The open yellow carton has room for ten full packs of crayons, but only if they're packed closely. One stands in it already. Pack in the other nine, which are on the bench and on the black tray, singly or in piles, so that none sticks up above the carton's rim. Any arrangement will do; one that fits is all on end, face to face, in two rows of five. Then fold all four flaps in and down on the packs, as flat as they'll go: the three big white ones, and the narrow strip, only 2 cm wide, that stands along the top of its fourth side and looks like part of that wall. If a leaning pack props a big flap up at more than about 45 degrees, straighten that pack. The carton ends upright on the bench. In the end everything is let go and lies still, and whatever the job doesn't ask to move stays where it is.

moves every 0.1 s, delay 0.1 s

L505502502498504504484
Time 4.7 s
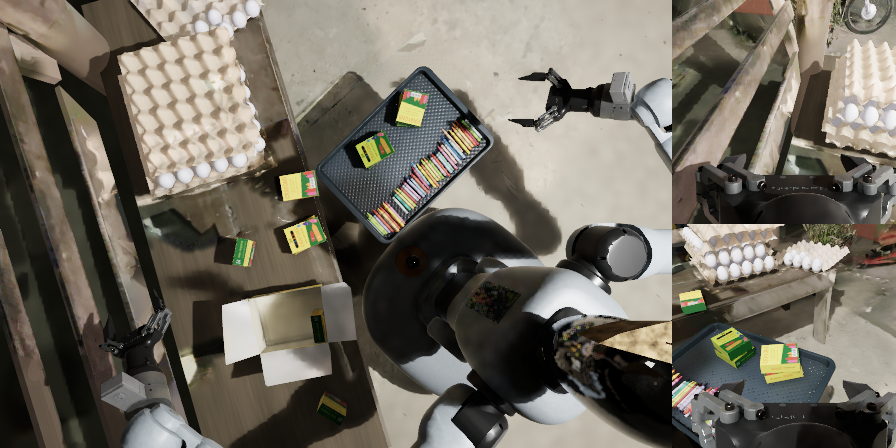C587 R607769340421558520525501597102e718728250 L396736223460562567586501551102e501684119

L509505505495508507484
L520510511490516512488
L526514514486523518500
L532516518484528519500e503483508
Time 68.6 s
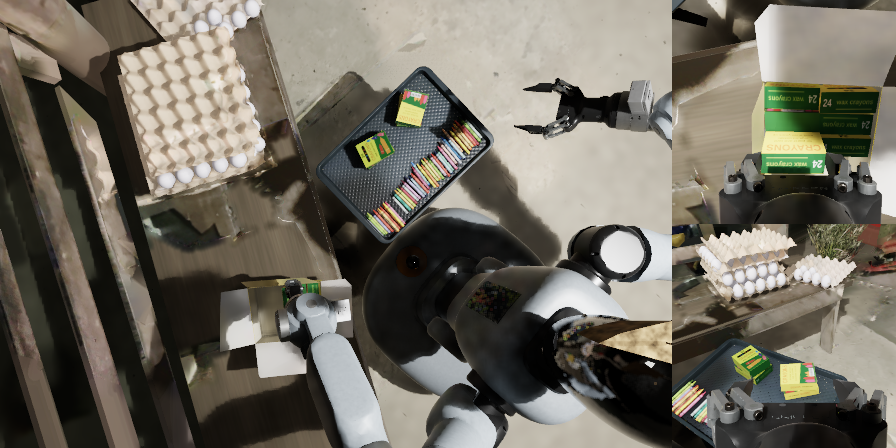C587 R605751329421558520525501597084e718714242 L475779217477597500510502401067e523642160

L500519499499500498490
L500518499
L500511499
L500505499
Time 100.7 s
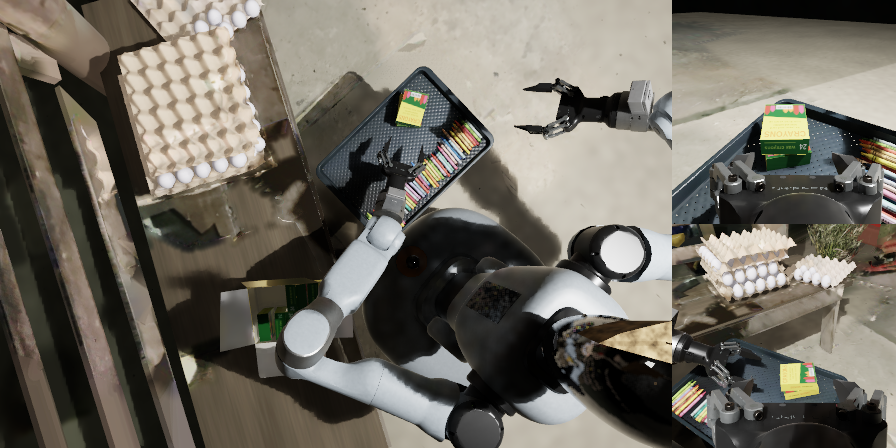C587 R605751329421558520525501597085e718714242 L551805324526542587596499472085e485722200

L497500501
L497500501
L497500501
hold
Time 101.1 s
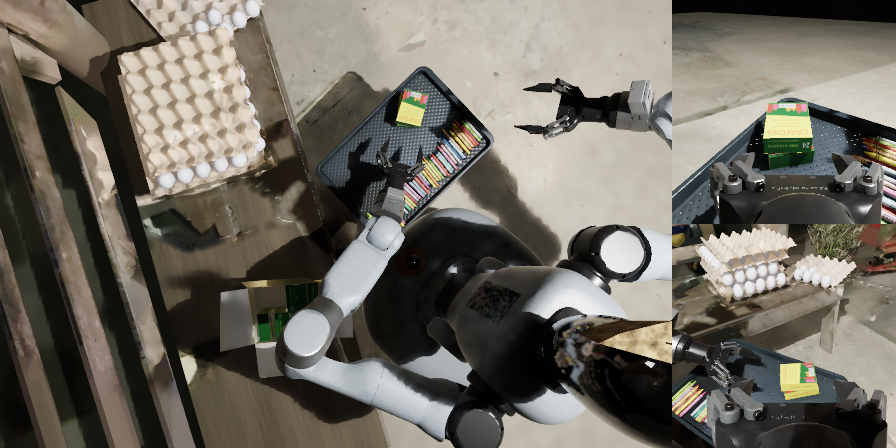C587 R605751329421558520525501597085e718714242 L550805324525542587596499473085e485722200

hold
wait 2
L501504508
L503508516
L506513524
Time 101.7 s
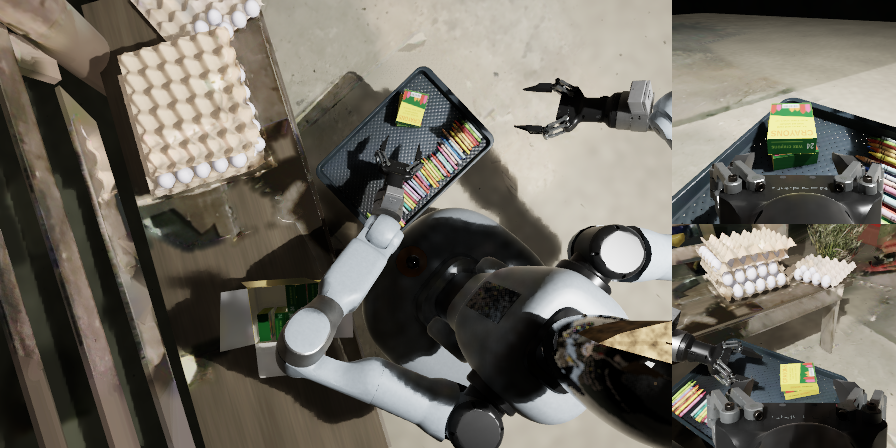C587 R605751329421558520525501597085e718714242 L549806326524542587596500473085e486722202

L508515528e514508528
L507514527e515506527
L506512523
L504510515
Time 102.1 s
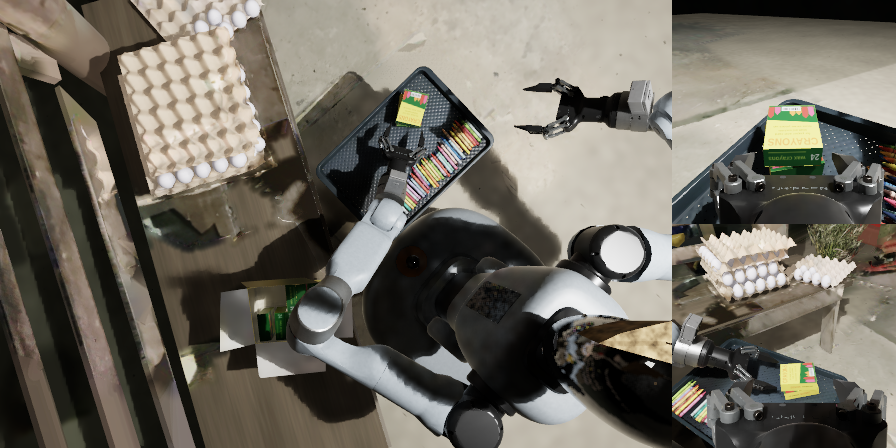C587 R605751329421558520525501597085e718714242 L552811336525542587596500473085e491726211

L504507510
L503503504
L502501501
L502501500
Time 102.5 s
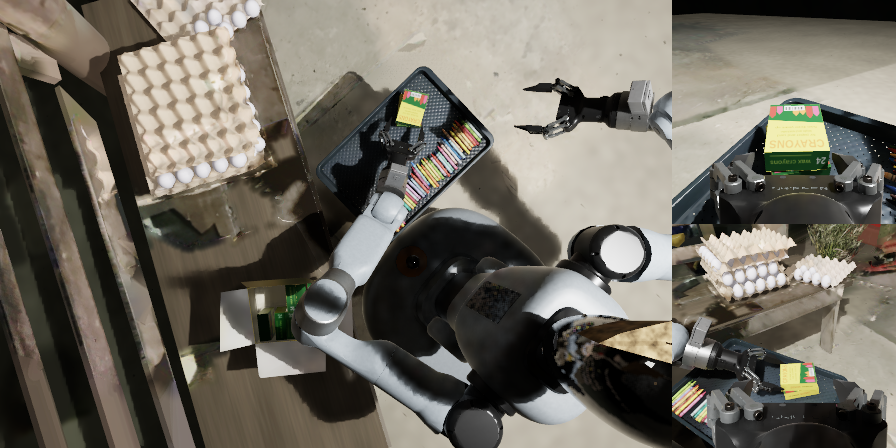C587 R605751329421558520525501597085e718714242 L552813340524542587596500473085e493728214

L502501500
L502501499
L502501499
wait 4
L501500500500501500465
L500500500500501500465
L499500500500500500473
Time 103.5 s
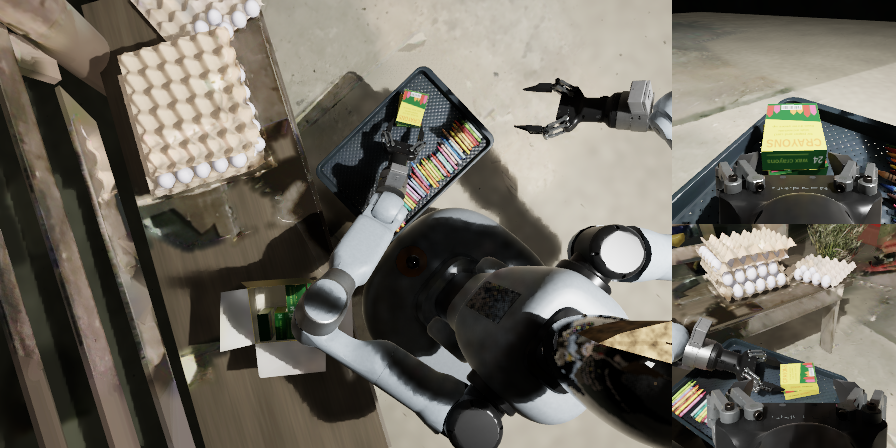C587 R605751329421558520525501597085e718714242 L553813340525542587596499472072e493728214

L499500501500500500485
L499500501500500500485
L499500500500500500485
L499500500
hold
L499496499
L499492499
L499480497
L500470496
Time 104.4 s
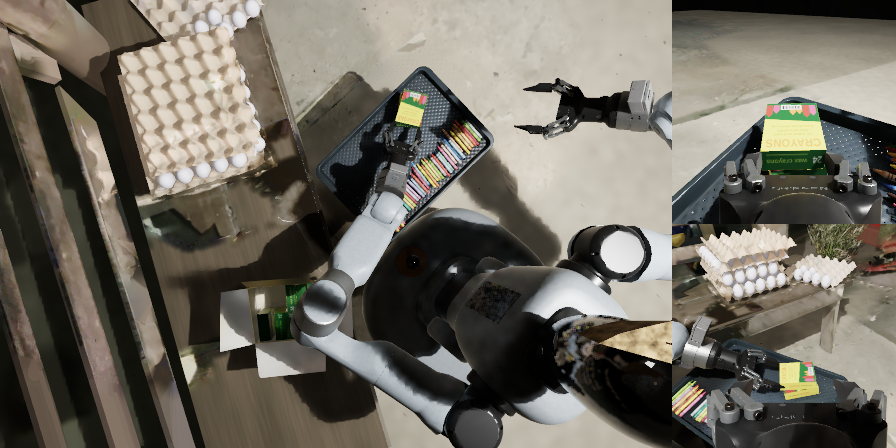C587 R605751329421558520525501597085e718714242 L553812339525543587596499472066e492726213

L496462490501500501490
L492460484
L485462474500500503490
L479466466499500504490
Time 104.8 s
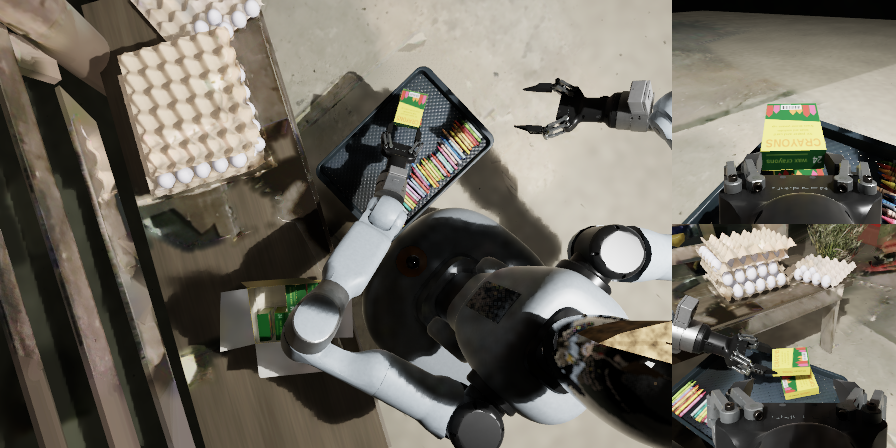C587 R605751329421558520525501597085e718714242 L549799334524544587596501473066e488716206

L475470460499501506490
L474472457499501507490
L474473456498501508490
L475473455498501509490
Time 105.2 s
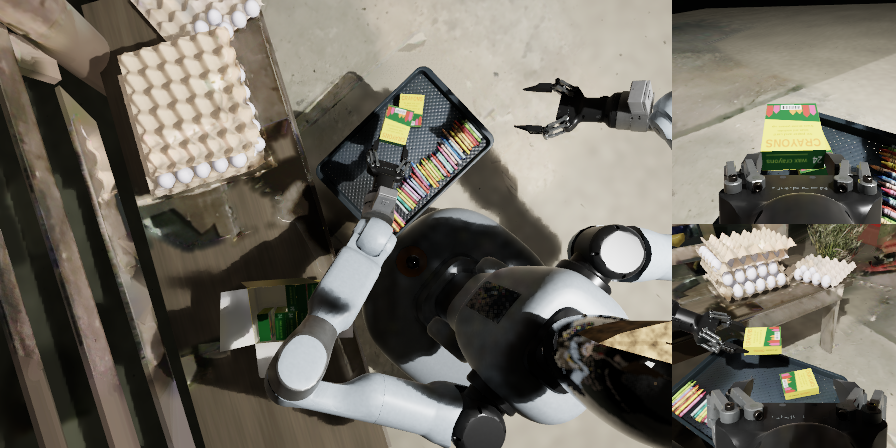C587 R605751329421558520525501597085e718714242 L537788319519548586596509473066e483703189

L474474456498501510490
L474475455497501510490
L472476455496501511490
L471476456496501513490
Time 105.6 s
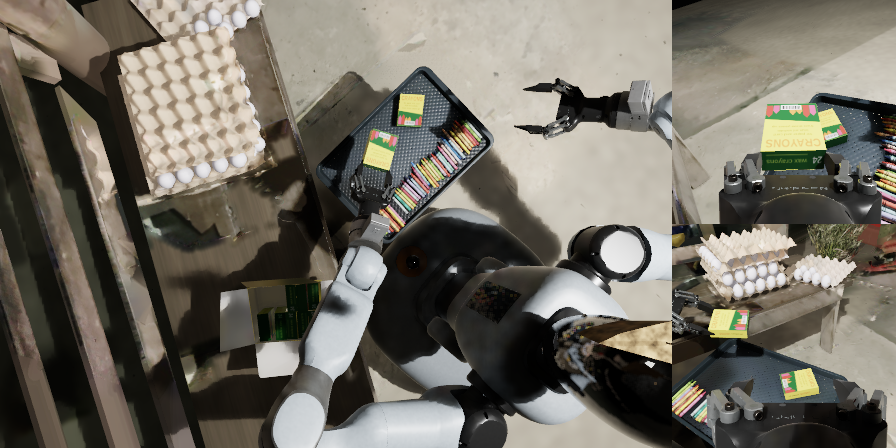C587 R605751329421558520525501597085e718714242 L526779301513554583594521472066e484689169

L471478456496502515490
L472479455495502516490
L471481455493502517490
L471481455492503519490
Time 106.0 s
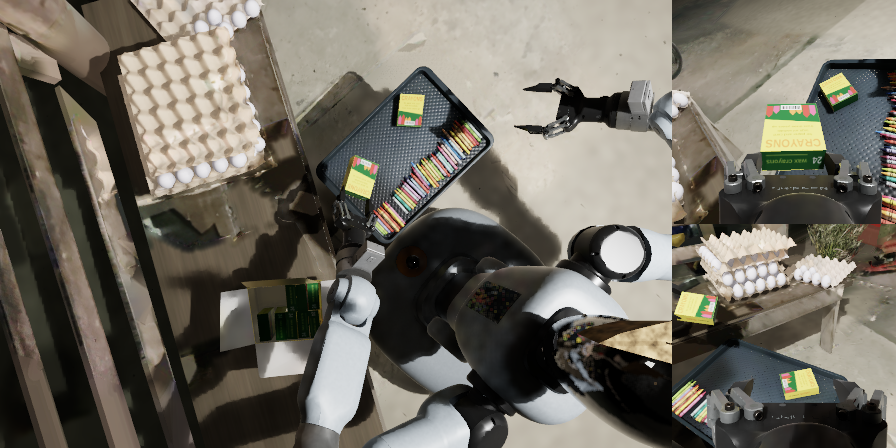C587 R605751329421558520525501597085e718714242 L513771282502563578586538467066e491680147

L469482455491504520490
L469484455489504521490
L468485455488505521490
L469486455488506521490
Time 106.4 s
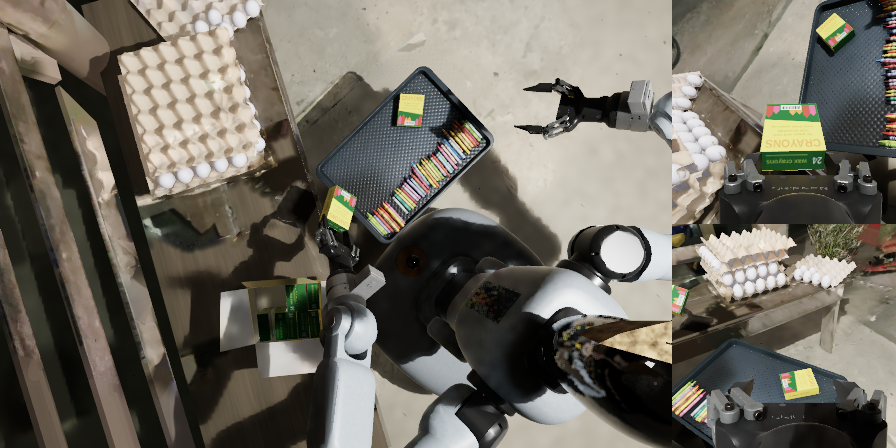C587 R605751329421558520525501597085e718714242 L500766264487573568570555454066e501673131

L467489454487505520490
L468491453485505520490e537473483
L467492453483506520490e539467492
L467493452482507519490
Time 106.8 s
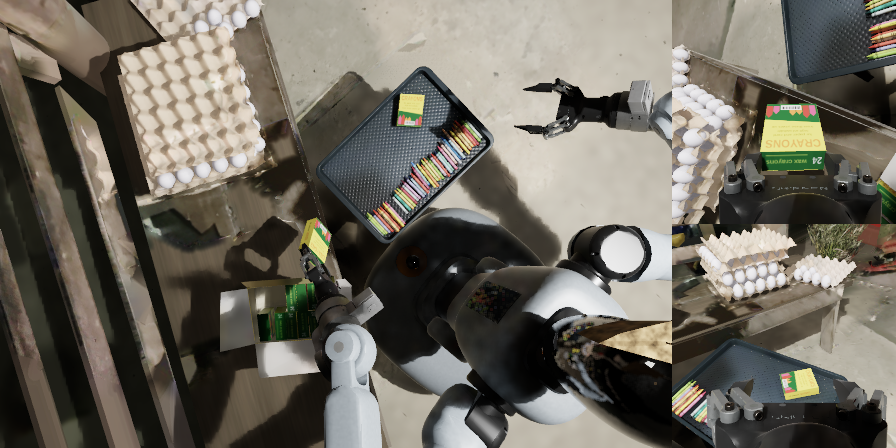C587 R605751329421558520525501597085e718714242 L487762245470579553548561437066e514665122

L467495452480508519490
L467496452477509519490
L469497454475509518490
L470497456475508517490
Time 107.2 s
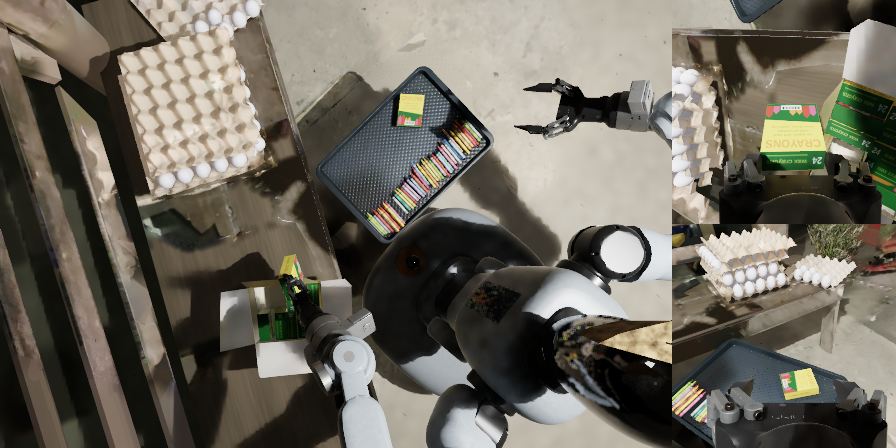C587 R605751329421558520525501597085e718714242 L474761226453582533523547415066e527653124

L478498468482506512490
L486499478487504508490
L494500489494502504490
L499501496
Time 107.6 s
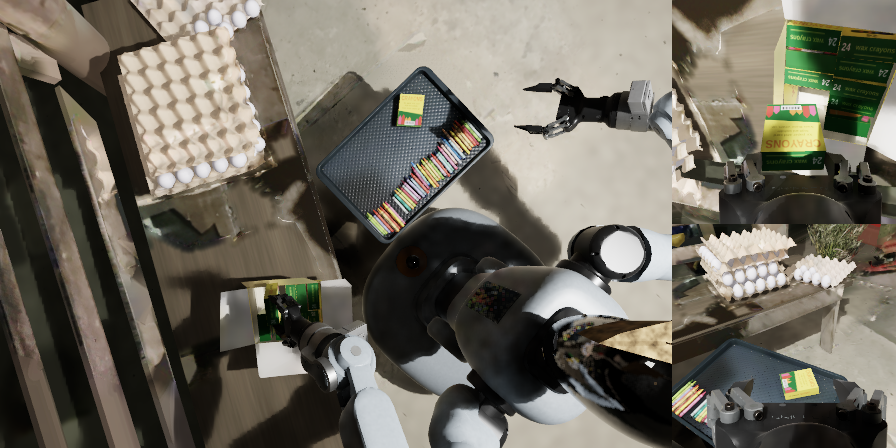C587 R605751329421558520525501597085e718714242 L465759214442579518509529405066e534645131

L501502499
hold
hold
L502506500499500499490
L503511500
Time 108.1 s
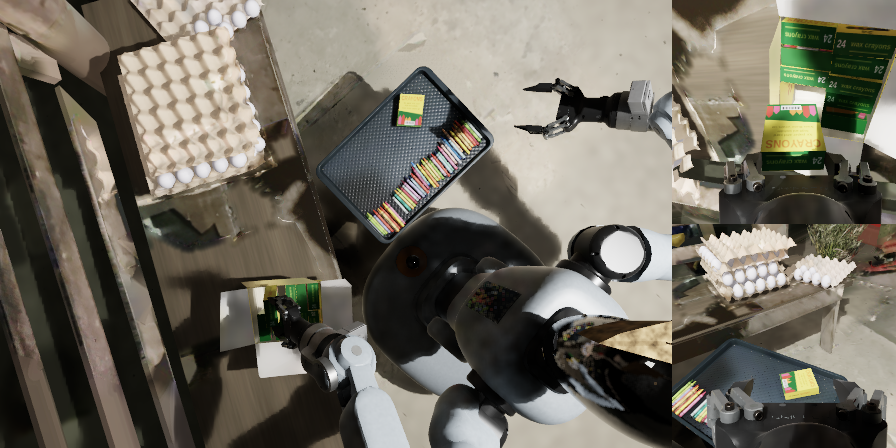C587 R605751329421558520525501597085e718714242 L465760214442580518509528404066e533644132

L502515500
L502516500
L501517499
L501517499
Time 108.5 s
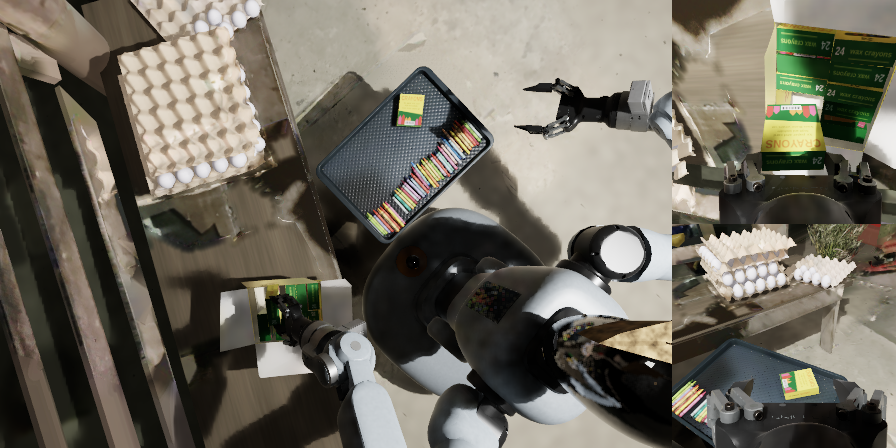C587 R605751329421558520525501597085e718714242 L465765214442580517509527404066e530645135

L504511497499499499490
L507504495498499499490
L507499495497500500490
L506497495497501501490
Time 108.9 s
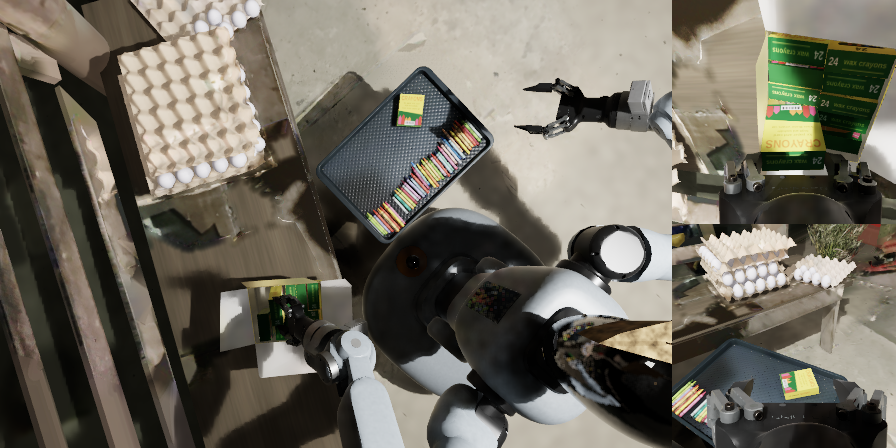C587 R605751329421558520525501597085e718714242 L467769213443581515510526404066e528645137

L504498498497500500490
L502500499497500499490
L500502502494500498490
L500503504491500498490
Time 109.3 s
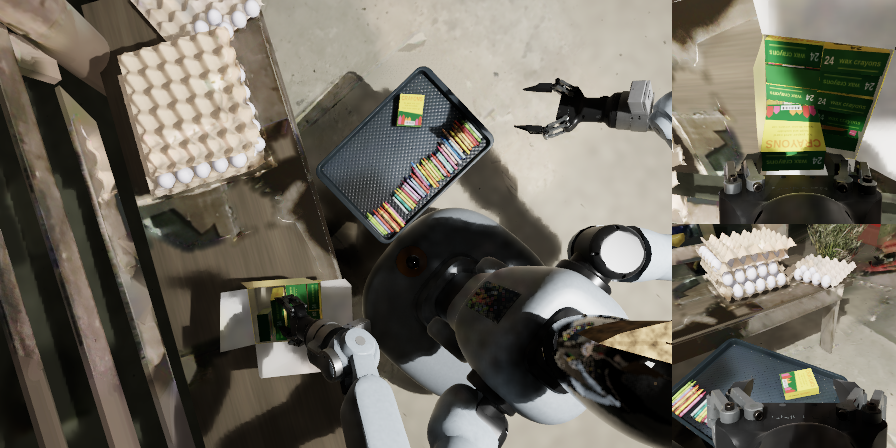C587 R605751329421558520525501597085e718714242 L468768213443581513510522403066e529644139

L499504506490500498490
L499504506490500498490
L499508504492500497490
L499511503495500497490
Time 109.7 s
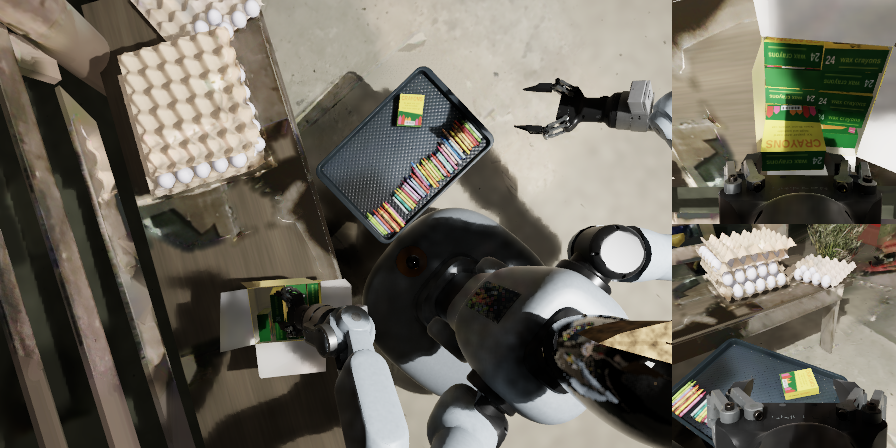C587 R605751329421558520525501597085e718714242 L467769215445584503510510401066e526642150

L499512501497500497490
L499512501496500497490
L499512501496500497490
L499513501496500497490
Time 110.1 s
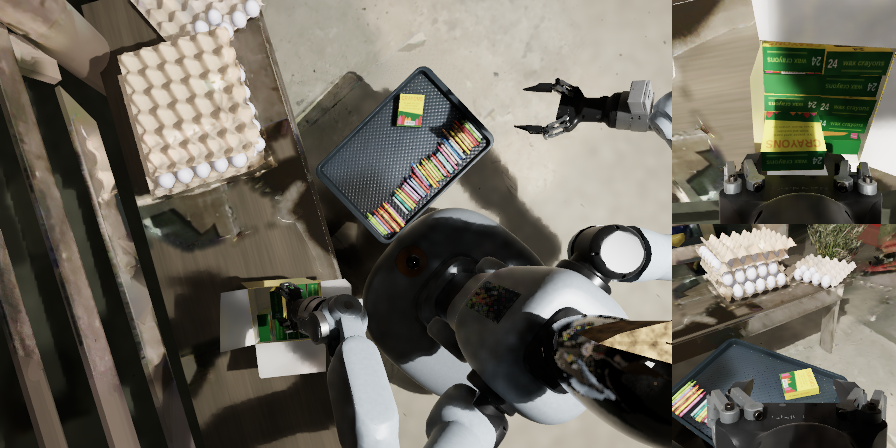C587 R605751329421558520525501597085e718714242 L467773216448586499510505401066e523643156

L499514500497500498490
L500516500
L500516499
L501517499
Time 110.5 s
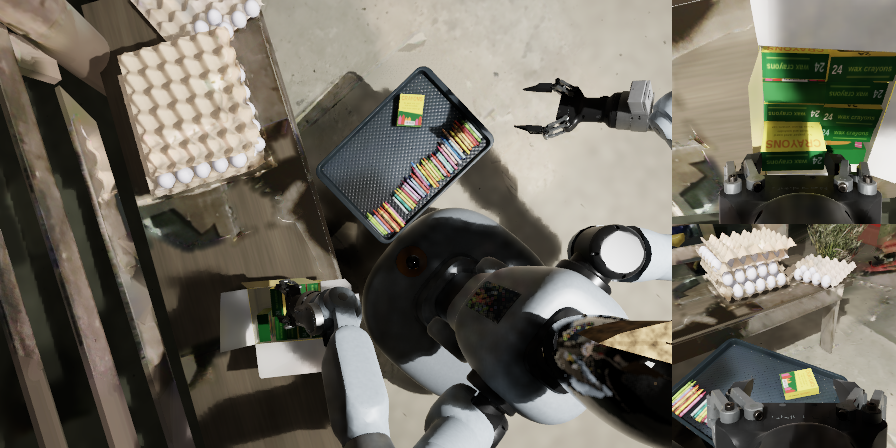C587 R605751329421558520525501597085e718714242 L466779217450587496510502401066e519644162

L501517499498500499490
L501519499
L503514499
L504508499
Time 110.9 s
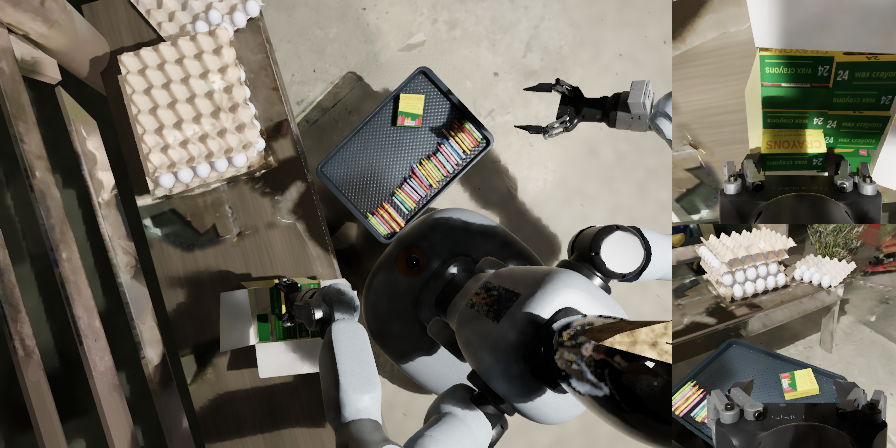C587 R605751329421558520525501597085e718714242 L465783217449586495510501401066e515646165

L505506498
L505506498
L505506498
L505506498
L505505498
L505505498
L505505498499500498514
L505505498499500498511
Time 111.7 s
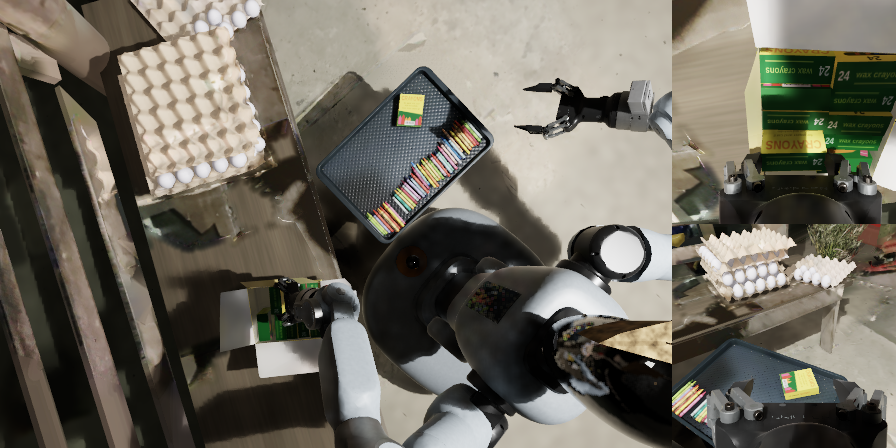C587 R605751329421558520525501597085e718714242 L465784217449586495510500401067e515647166

L504505498500500498509
L501502499
hold
hold
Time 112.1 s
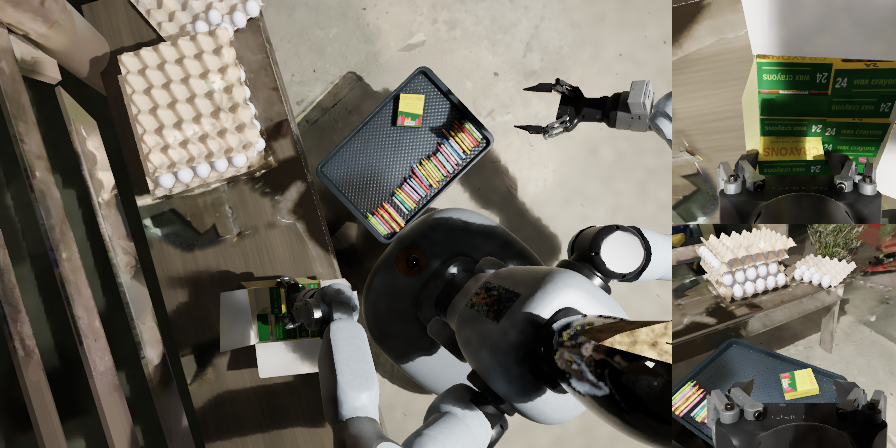C587 R605751329421558520525501597085e718714242 L466785217451587495510500401076e515647166

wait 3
L501489500
L502479501
L501468502
L502463502
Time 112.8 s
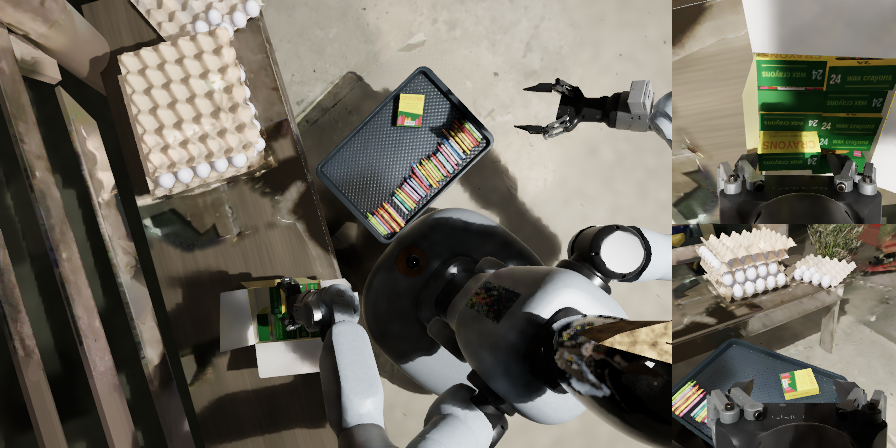C587 R605751329421558520525501597085e718714242 L467781216452588494510499401076e517645163

L500475503
L499489503
hold
hold
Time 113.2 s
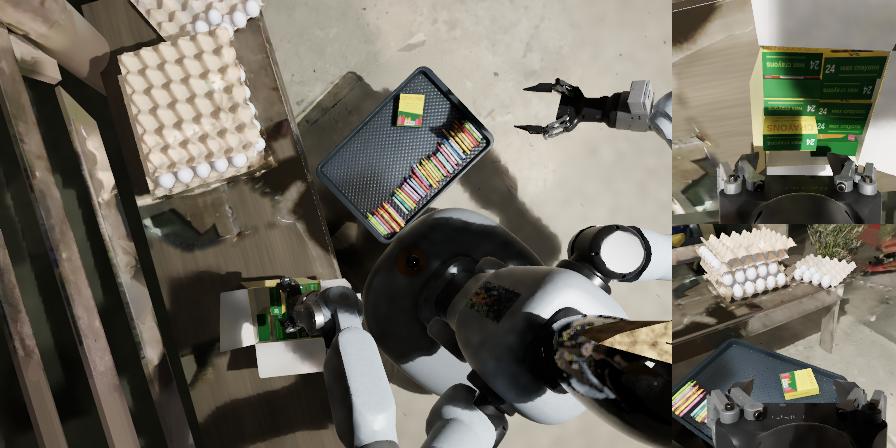C587 R605751329421558520525501597085e718714242 L467773217451587495510500401076e523642159

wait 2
L499499500500500500464
L500500500500500500464
L500500501500500500473
L499500500500500500491
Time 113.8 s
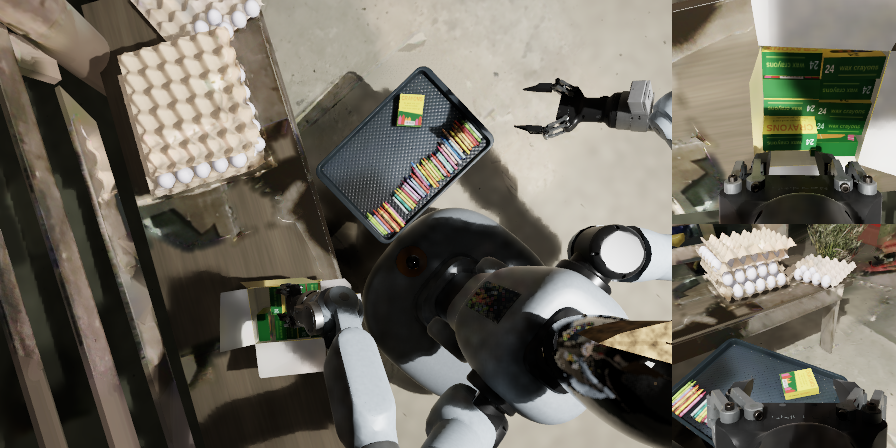C587 R605751329421558520525501597085e718714242 L468773217452587495510500401046e523642159

hold
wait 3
L494506501
L489512502
L492519501
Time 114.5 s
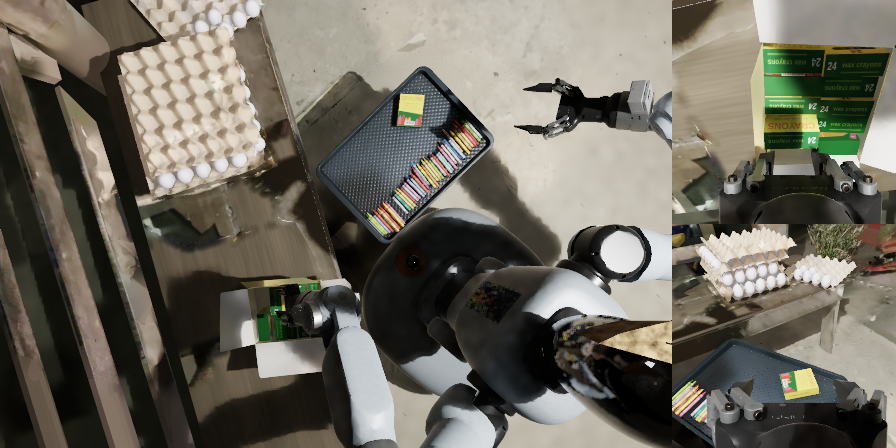C587 R605751329421558520525501597085e718714242 L466774217451587495510500400041e521643160

L496521500
L500520499
L501518499
L503518499
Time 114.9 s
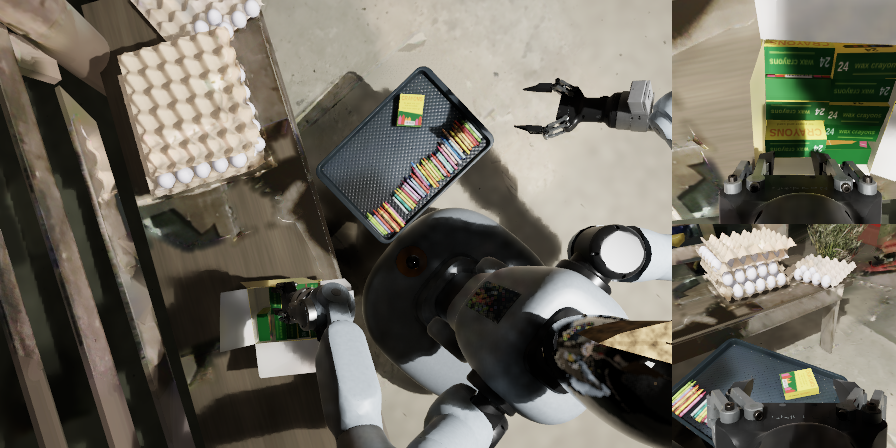C587 R605751329421558520525501597085e718714242 L464781218451587496510501401041e516646164

L504518498
L504516498
L505515498
L503508499
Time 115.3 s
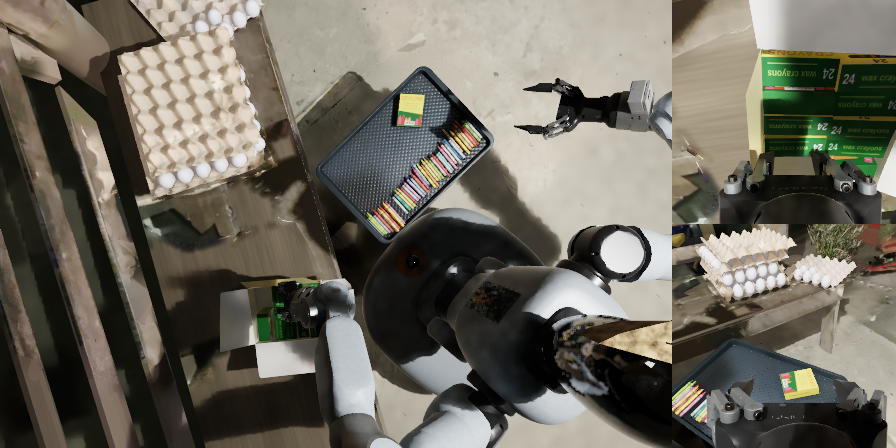C587 R605751329421558520525501597085e718714242 L464786218451587495511501401041e513648167

L503507499
L503491498
L502478498
L499468499
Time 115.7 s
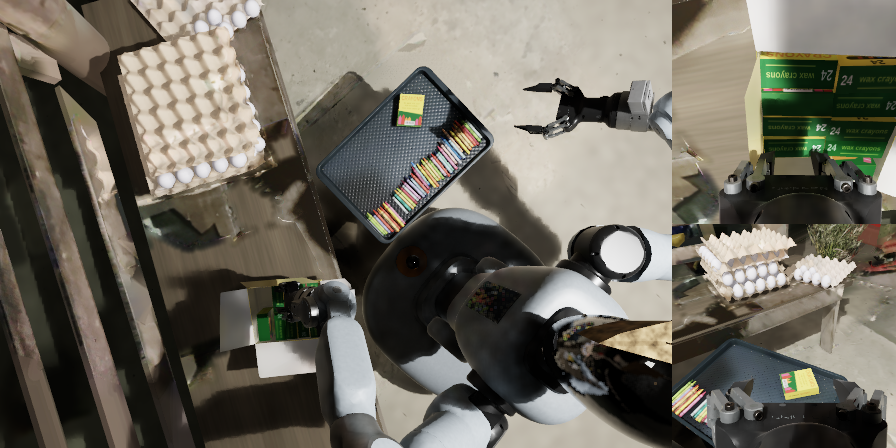C587 R605751329421558520525501597085e718714242 L465785217452587495510500400040e514647166

L497466501
L497479501
L498492502
hold
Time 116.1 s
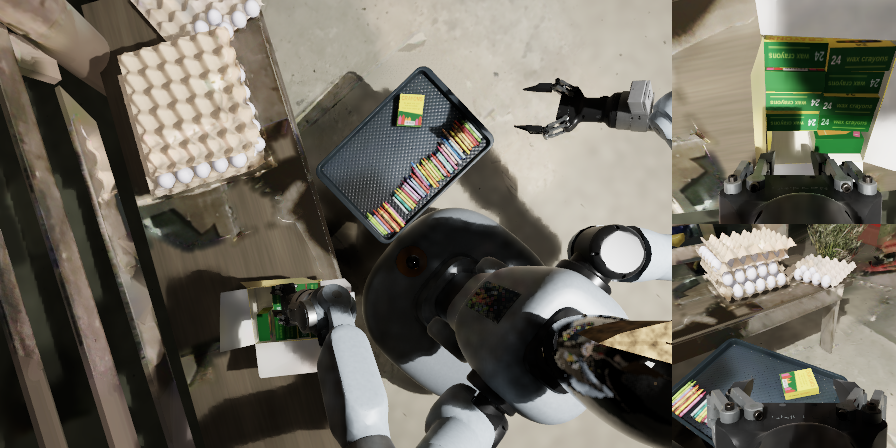C587 R605751329421558520525501597085e718714242 L464775217451587495510500401040e520643160

hold
L503495502501500500540
L506490503501499500540
L515488515507496499536
